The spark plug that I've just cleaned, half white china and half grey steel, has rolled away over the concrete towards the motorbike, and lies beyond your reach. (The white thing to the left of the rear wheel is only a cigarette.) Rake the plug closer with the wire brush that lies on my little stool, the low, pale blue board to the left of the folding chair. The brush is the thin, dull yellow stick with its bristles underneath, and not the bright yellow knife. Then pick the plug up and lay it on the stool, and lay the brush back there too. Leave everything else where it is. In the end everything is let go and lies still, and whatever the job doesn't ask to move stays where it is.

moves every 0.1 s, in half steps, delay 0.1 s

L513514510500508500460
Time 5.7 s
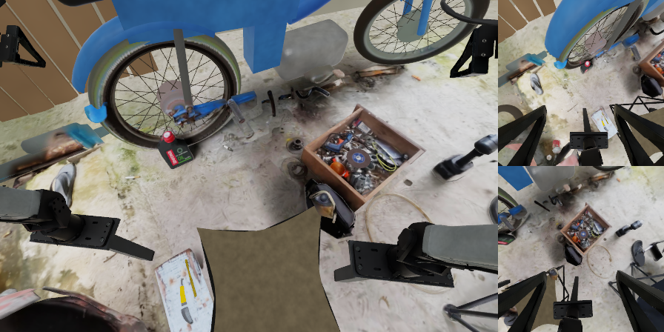C560 R595573334506588546599499488098 L372576355502590543600500493098

L527530518501516498460
L552558530501530498463
L577576534502544496482
L602596525501556494491
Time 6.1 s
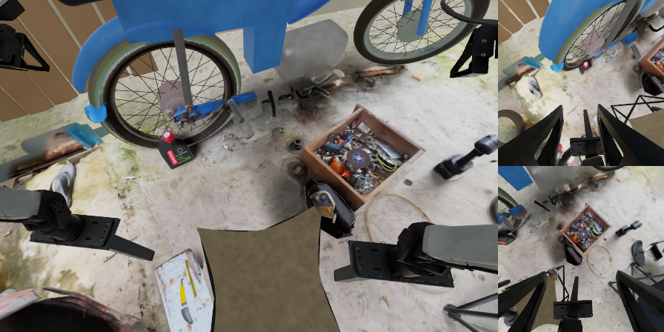C560 R595573334506588546599499488098 L375583359505590543599501486046

L614604515502562495500
L620612496501564492500
L619610483503566493500
L616610466503566493500
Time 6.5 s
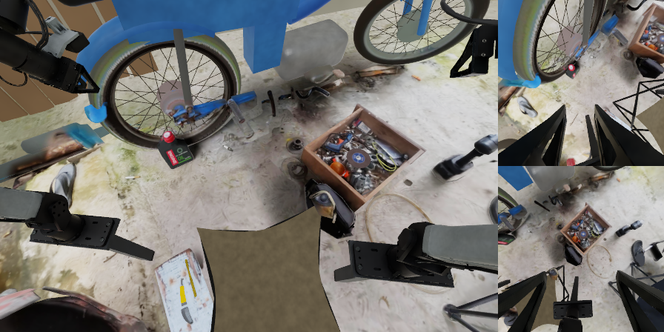C560 R595573334506588546599499488098 L393603363520590540590499457042

L613610456504568491500
L605614446501570492500
L598618441501574494500
L586628433498576495500
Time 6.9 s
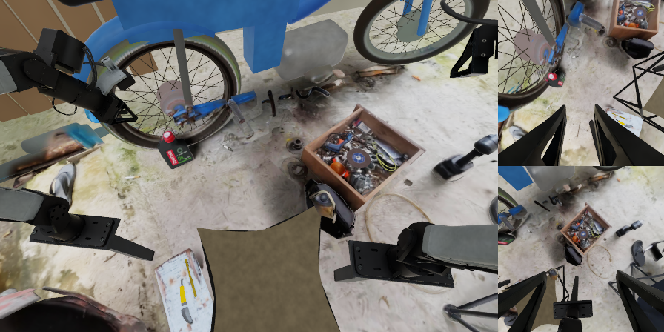C560 R595573334506588546599499488098 L410623358534588533571499430042

L574632426497580497500
L559634417498582495500
L548632412501584494500
L533630401500584491500
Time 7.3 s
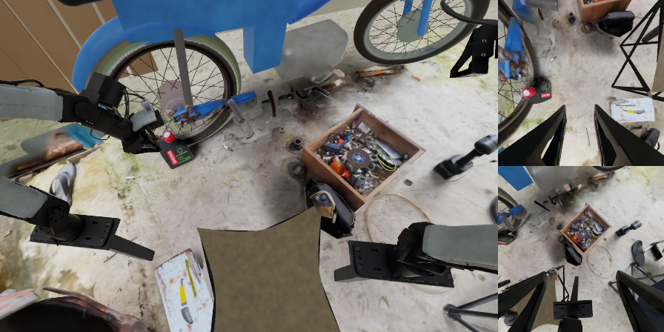C560 R595573334506588546599499488098 L421647348544588517540497408042

L523628394500584489500
L515622386499584487500
L511616380501582483500
L512610379500582480500
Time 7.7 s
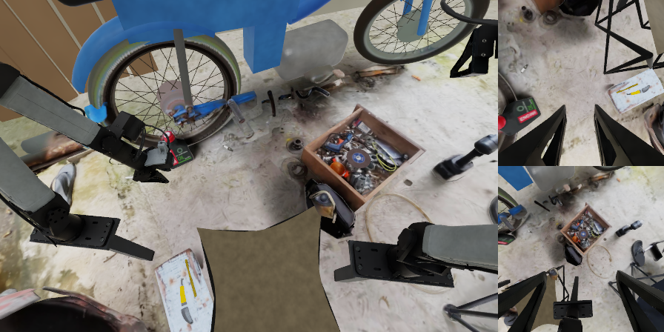C560 R595573334506588546599499488098 L423671333548588498502496400042

L515606378497580477500
L518604379495580476500
L522600381494580473500
L529594390493580471500
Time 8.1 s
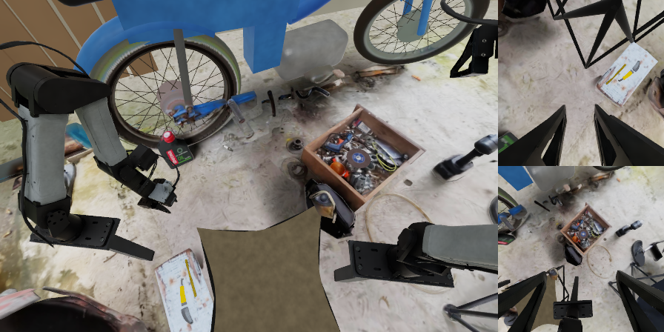C560 R595573334506588546599499488098 L423692313548584475464493407042

L535590400490580467500
L532584403490574467500
L528578407488570468500
L515566412486558472500
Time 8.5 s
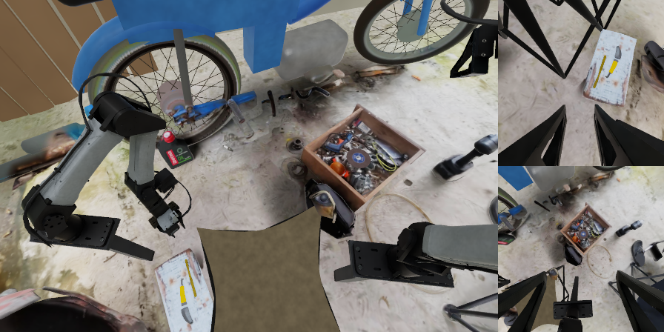C560 R595573334506588546599499488098 L426710296540578452429493430042

L509558421487550475500
L498544429487540479500
L495536437487534481500
L497522453488524484500
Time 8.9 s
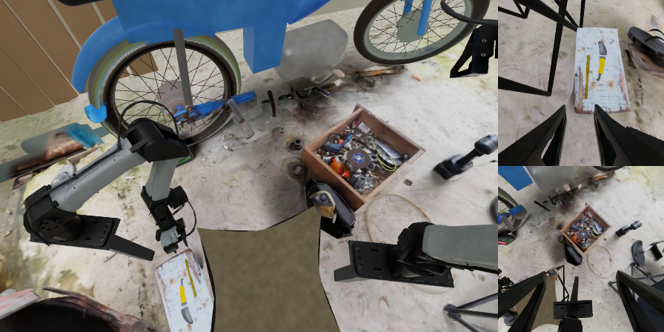C560 R595573334506588546599499488098 L426721284531573439413497451042

L498514464489518486500
L504502476491512490500
L505498483493506490500
L506494487492504492500
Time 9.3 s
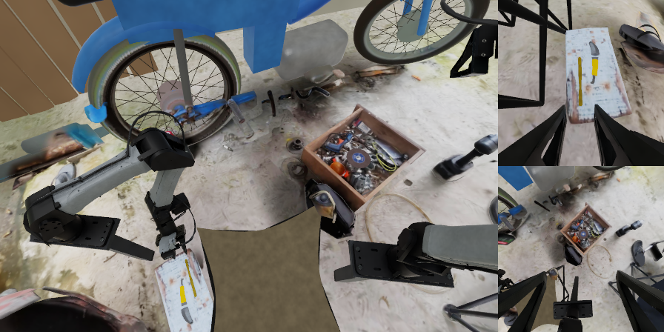C560 R595573334506588546599499488098 L425724280528571435409499459042

L507496490492502492500
L507496490492502492500
L505496489492502494500
L505494489493502495500
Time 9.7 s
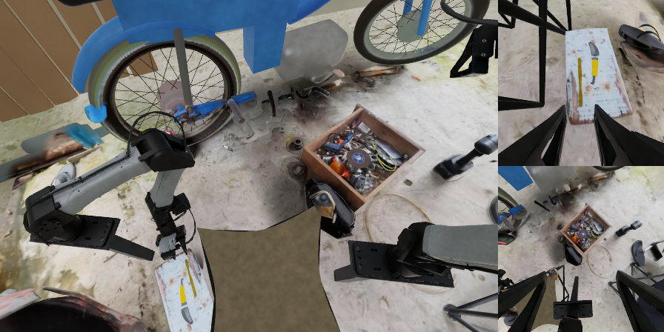C560 R595573334506588546599499488098 L425724280528570435409499459042

L504494491493502495500
L505494489493502495500
L505494489493502495500
L505494489493502495500
L504494491493502495500
L505494489493502495500
L504496491493502495500
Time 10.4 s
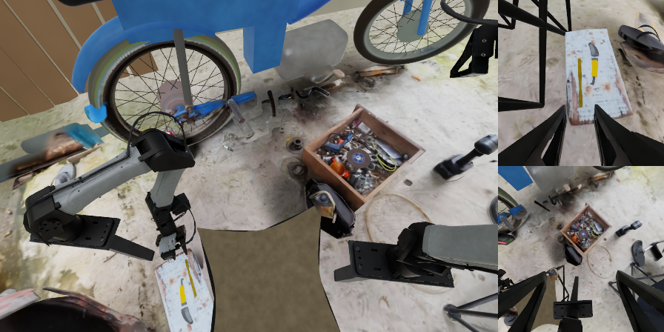C560 R595573334506588546599499488098 L425724280528570434408499460042

L503496493495502496500
L503496493495500496500
L503496493495500496500
L501496492495500496500
L501496492495500496500
L501496492
L501496492
L501498494
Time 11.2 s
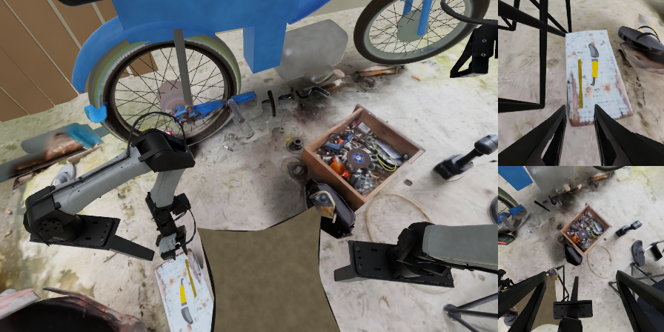C560 R595573334506588546599499488098 L425724279529569434408500460042

L501498494
L503498497
L504498500
hold
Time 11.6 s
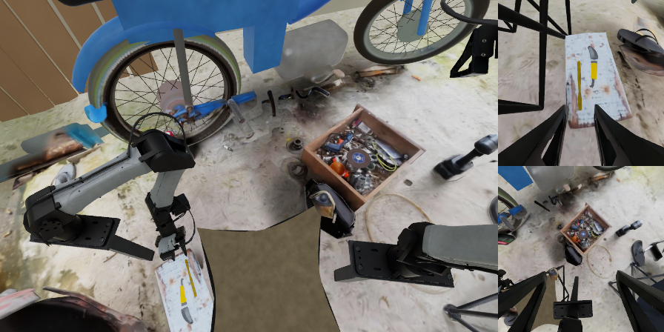C560 R595573334506588546599499488098 L425724279529568433409499460042

L507518494
L510538491
L510560483498498499500
L511572481497494501500
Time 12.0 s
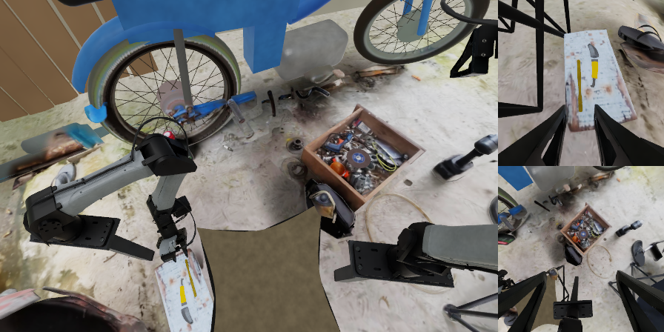C560 R595573334506588546599499488098 L425728277529568433408501461042

L507566484497492503500
L505558489496494505500
L506540496496494505500
L510530502
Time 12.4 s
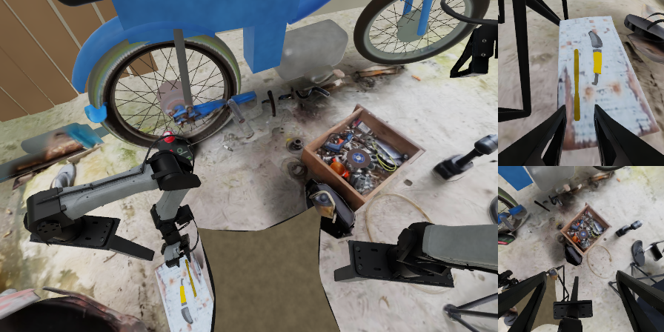C560 R595573334506588546599499488098 L426739275530568433408501460042

L508514501
L504506500
hold
hold
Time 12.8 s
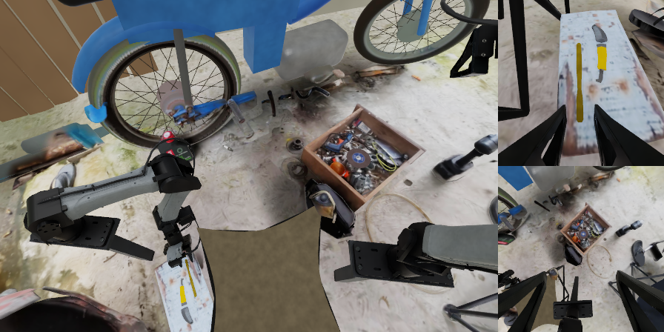C560 R595573334506588546599499488098 L426742275531568434409501459042

hold
hold
hold
hold
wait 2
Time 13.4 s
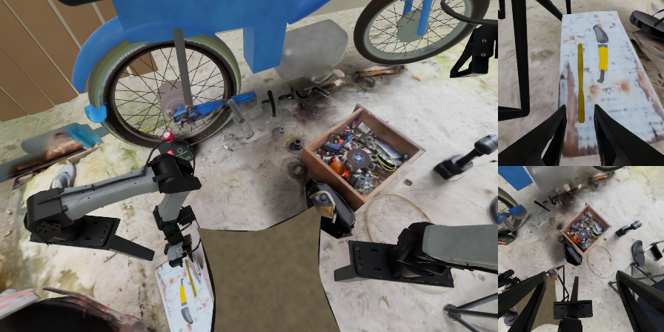C560 R595573334506588546599499488098 L427742275531568433409501458042

hold
hold
L500500500500500500460
L500500500500500500460
L500500500500500500483
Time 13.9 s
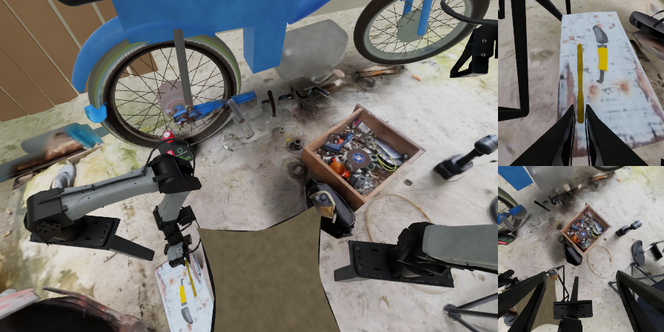C560 R595573334506588546599499488098 L427742275531568433409500458014

L500500500501500498490
L502500501501500498490
L500500500500500500490
L509476510503500497490
L517450521504500495490
L516428557507488494490
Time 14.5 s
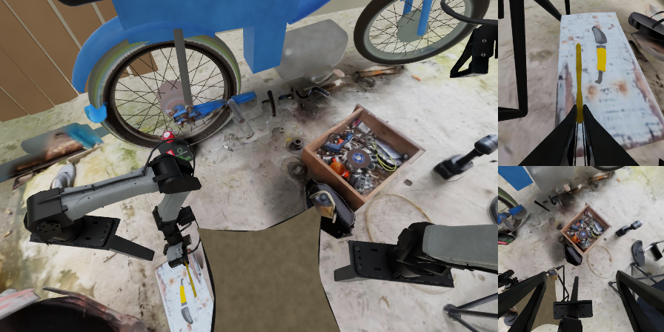C560 R595573334506588546599499488098 L425741274530567432409498458010

L524422598514478493490
L516446647520460494490
L497472671525452498490
L464492676524448504490
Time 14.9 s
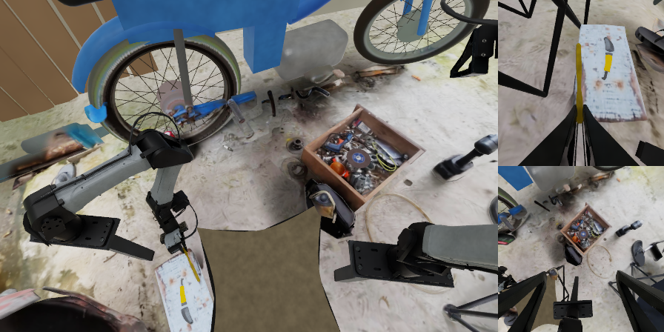C560 R595573334506588546599499488098 L426731288541568440419497442010

L441498673524448510490
L438498670523450521490
L440494666521450531490
L456486655515450541490
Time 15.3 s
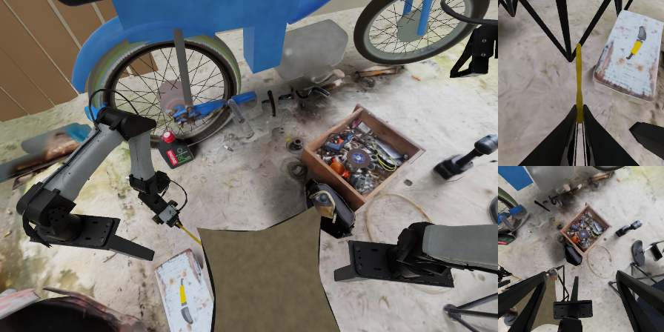C560 R595573334506588546599499488098 L417730312553574459444495418010

L464482646508444547490
L482480636503438552490
L490480631501430553490
L502480634504424550490
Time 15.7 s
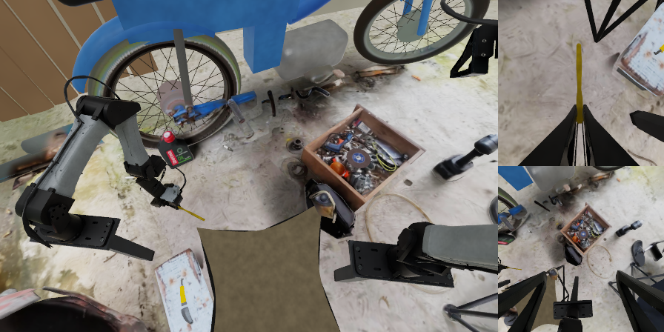C560 R595573334506588546599499488098 L413728331545585474470487406010

L511480634508422545490
L519482635513418541490
L521484640517414536490
L527490643520412529490
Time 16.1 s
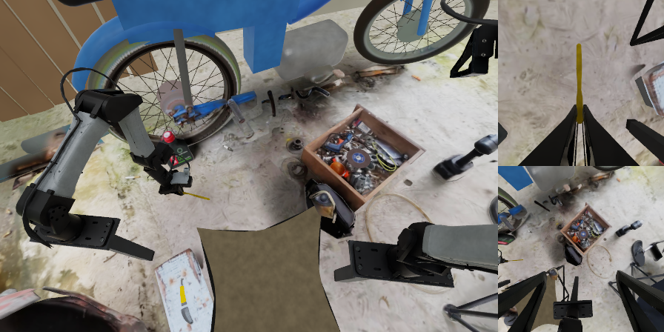C560 R595573334506588546599499488098 L416727346532594487508484402010

L532490645525410522490
L537496643526408516490
L537506630526408511490
L534522616524408504490
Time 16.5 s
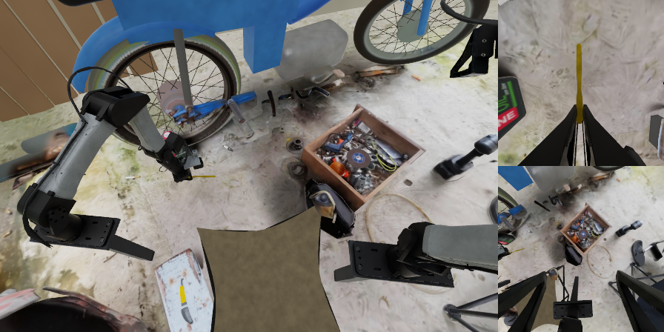C560 R595573334506588546599499488098 L423727366524597508547495412011

L527536597522408501490
L524544585519408495490
L529542589524408491490
L534538591526410485490
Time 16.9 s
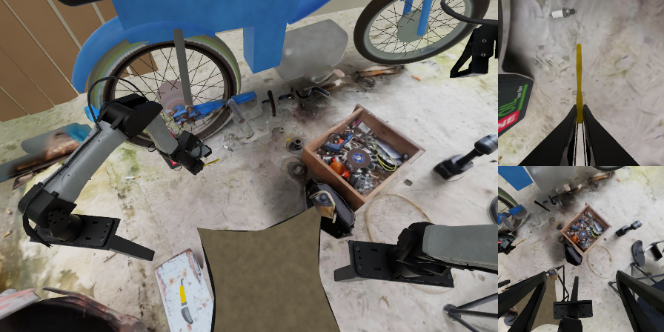C560 R595573334506588546599499488098 L431734380520594527579501438011

L535536590526412481490
L535534583527414475490
L535534579527414473490
L530528570526420470490
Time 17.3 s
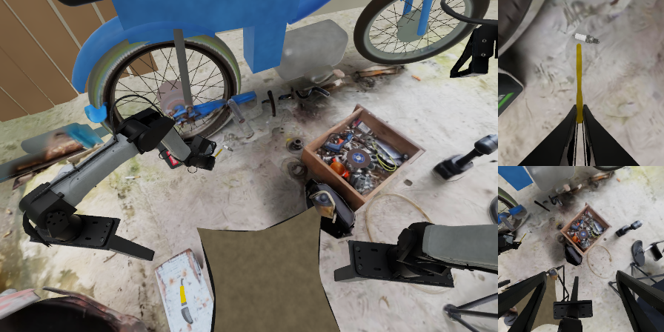C560 R595573334506588546599499488098 L440742390517588543596494473010

L529522563524426469490
L520514555524434471490
L515508550522442475490
L508504541518452479490
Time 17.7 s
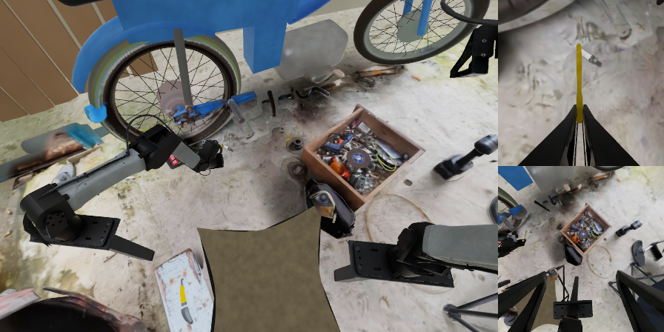C560 R595573334506588546599499488098 L447748397516581556598479503011

L502500536516460483490
L498494530514468489490
L493492525512474492490
L492488523512480499490
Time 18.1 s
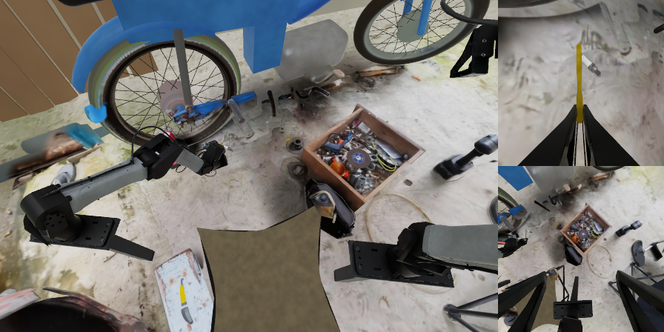C560 R595573334506588546599499488098 L450751400515577562593468517011

L491488520510486502490
L489488519509488504490
L487488519509490504490
L488488517509492504490
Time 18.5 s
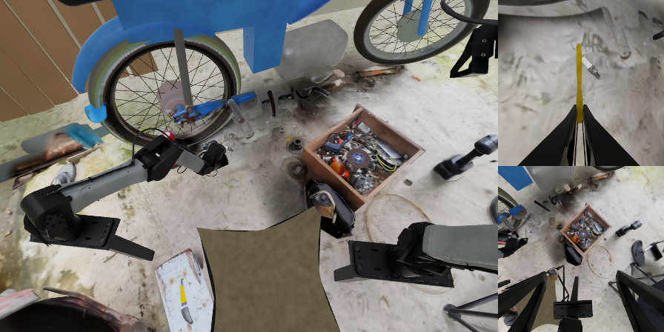C560 R595573334506588546599499488098 L450751400514576563592466520011

L488490517508492506490
L486490516508492506490
L488490517508492506490
L488490517508492506490
L488488517509492504490
L488488517509492504490
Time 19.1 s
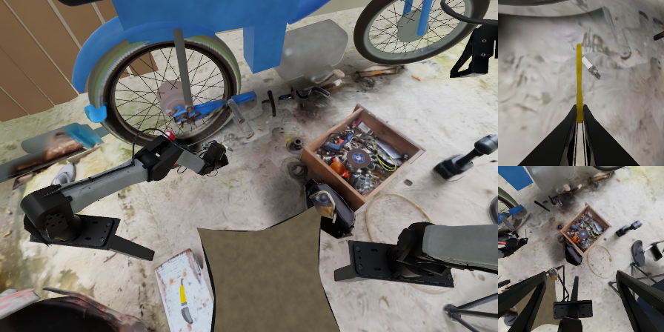C560 R595573334506588546599499488098 L450751400514576563592466521011

L486490516509492504490
L486490516508492506490
L488488517508492506490
L488488517508492506490
L488488517509494504490
L488488517509494504490
L488490517508494506490
L488490517508494506490
L488488517509494504490
L488488517509494504490
L488490517508494506490
L486490516508494506490
L488488517509494504490
L488488517508494506490
L478496510505492509490
L468504503501492513490
L473508497499500517490
L481506498499510517490
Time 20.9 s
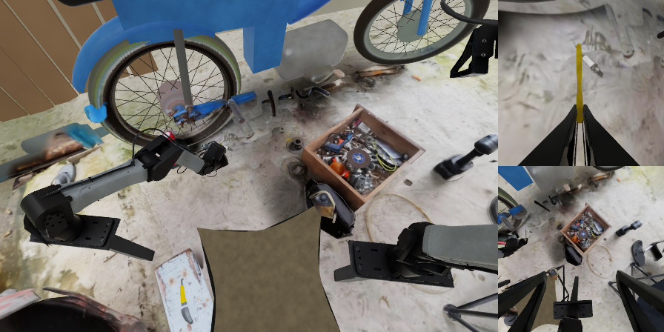C560 R595573334506588546599499488098 L449752399513578561592468522011

L496504500502528521490
L504502500503546523490
L511502500506560527490
L514502498507568529490
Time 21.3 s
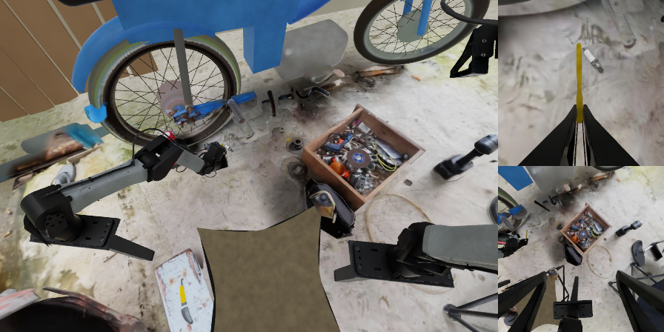C560 R595573334506588546599499488098 L450752398515579559597475509011

L508502501510574533490
L502500505513576534490
L495498511516578533490
L493498512520578535490
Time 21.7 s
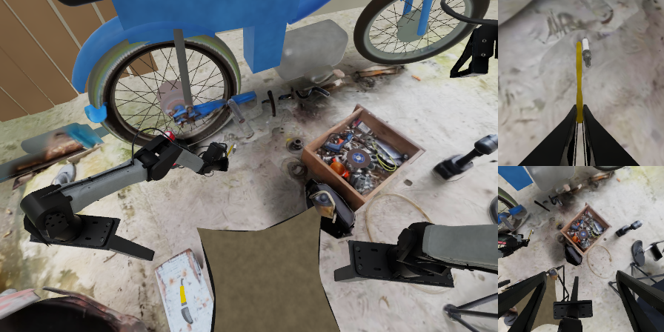C560 R595573334506588546599499488098 L454753397525581554596488473010

L493498510522580534490
L493496510525580533490
L493496510526580529490
L493494510529580528490
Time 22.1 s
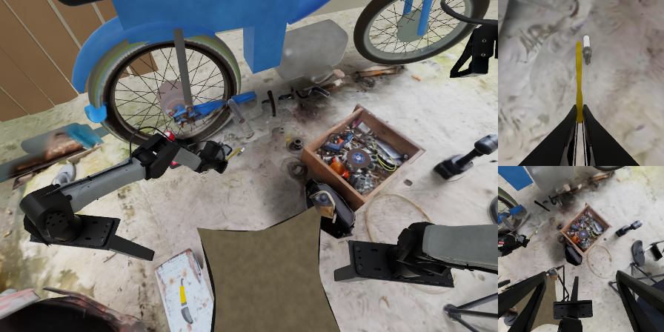C560 R595573334506588546599499488098 L455753397533581548579504438010

L494494508530580526490
L495494507533582525490
L495494502532580521490
L496494500533580519490
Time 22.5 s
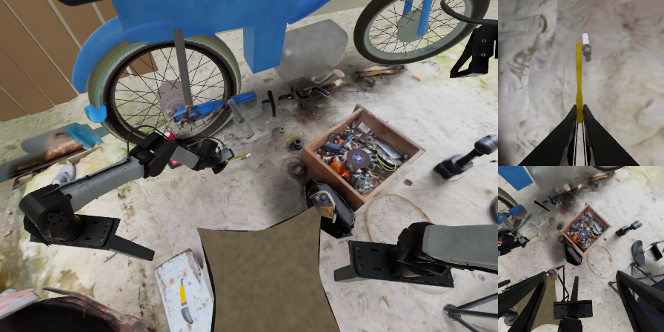C560 R595573334506588546599499488098 L456752396543580542548520414010

L496496489526574511490
L495496481519570506490
L495498472514564502490
L496498470512562499490
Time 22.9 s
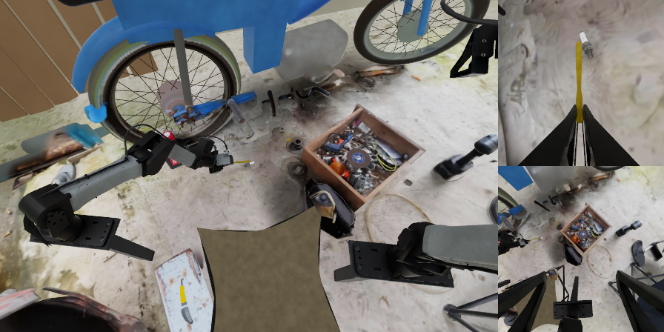C560 R595573334506588546599499488098 L457752394553578533514530406010

L491498466510558498490
L490496467509556495490
L489496465509552495490
L487496466510550493490
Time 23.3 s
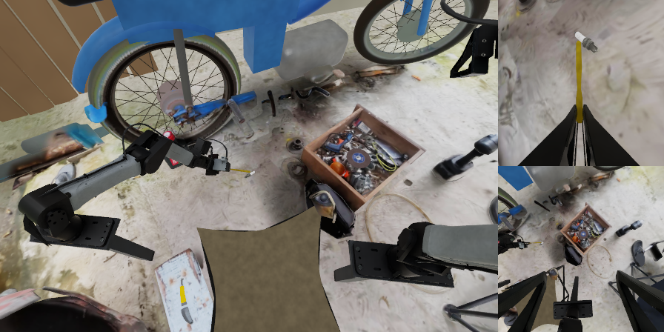C560 R595573334506588546599499488098 L456753386561578516487530406010

L485496465510548493490
L479498464509546495490
L476498465507544494490
L471498466507542494490
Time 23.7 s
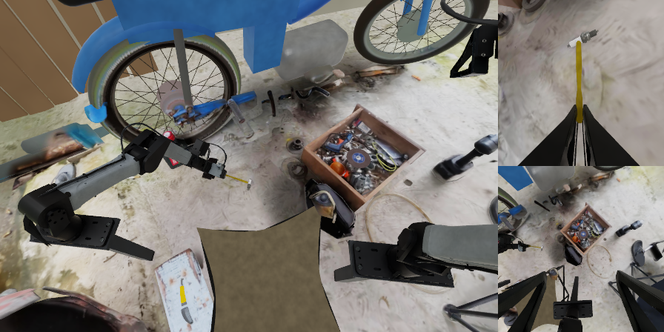C560 R595573334506588546599499488098 L455753378564577501466529411010

L471496467505536493490
L469496471503532493490
L467498470500528496490
L469496476502524496490
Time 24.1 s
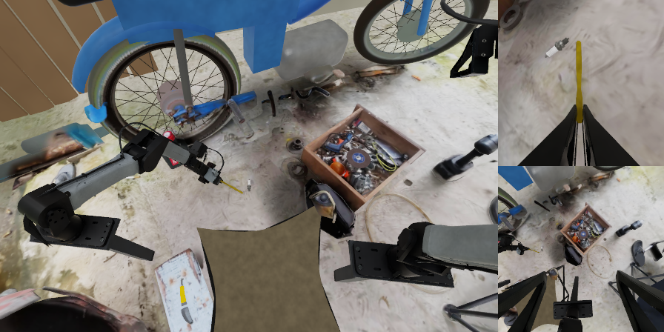C560 R595573334506588546599499488098 L451754369563576486450526417011

L476496490506520496490
L478496495506514496490
L483496504506508496490
L485496509503504497490
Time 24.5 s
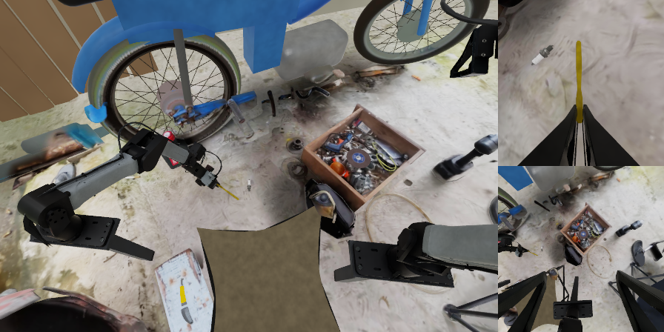C560 R595573334506588546599499488098 L449754365562575479442526422011

L488494512
L490494517
L493494521506500496490
L493494521505498498490
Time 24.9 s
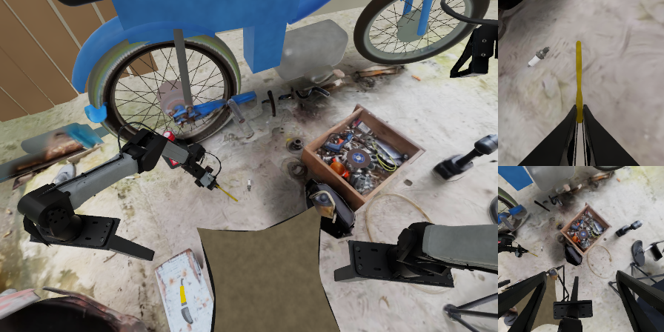C560 R595573334506588546599499488098 L448754364562575477441525423011

L493496521505498498490
L493496521
L493496521505498498490
L493494521505498498490
L493496521
L493496521
L493496521505498498490
L493496521505498498490
L493496521
L494496519
L496496514
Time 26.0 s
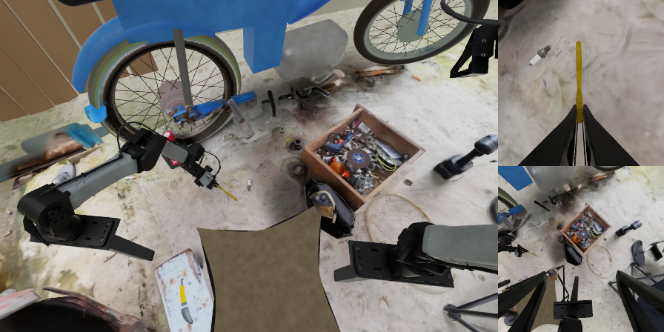C560 R595573334506588546599499488098 L447754365562575478442526423011

L499498506
L500498504
L500498504
L500498504
L500498504
L500498504
L500498504
L500498504
L514492517502494495490
L528486530505490489490
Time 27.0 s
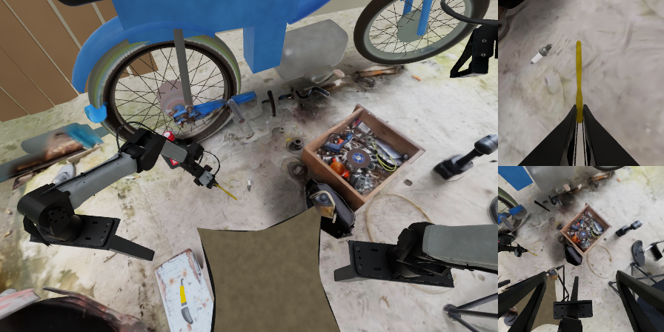C560 R595573334506588546599499488098 L447754366563575479442527423011

L549478543503476484490
L562472547496466483490
L559478535480454491490
L555486518466450498490
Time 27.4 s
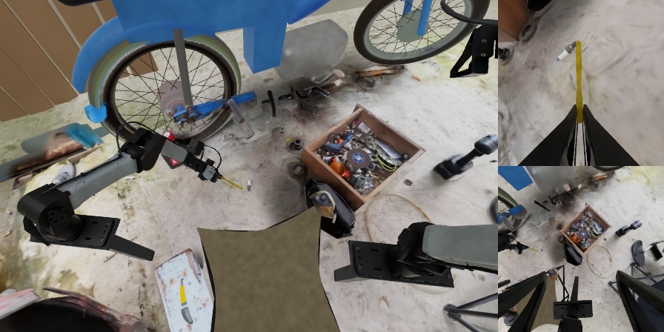C560 R595573334506588546599499488098 L453750376571570492454538420011

L549494508457444503490
L540500513457440507490
L529508513458440512490
L521512512461442514490
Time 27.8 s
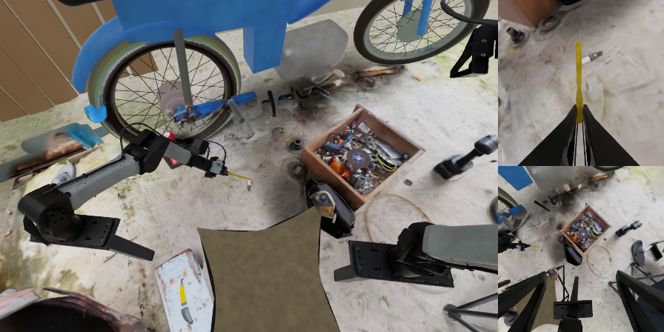C560 R595573334506588546599499488098 L460749379573568499477523406011

L517512512470448513490
L513512510475454511490
L508512506480464511490
L505510502485472509490
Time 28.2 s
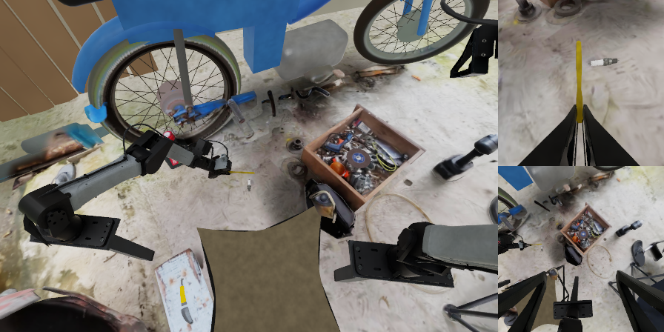C560 R595573334506588546599499488098 L462750381570572505499508400011

L506508501490482507490
L507506499496490505490
L508504497498494504490
L508504497
